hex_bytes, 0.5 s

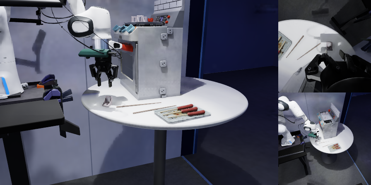R -162 265 991, 1 100 1, -93 1 36, 55. Camera 367, 0 29 96, 100 0 0

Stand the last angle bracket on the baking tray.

8027F18E180C8088275E8
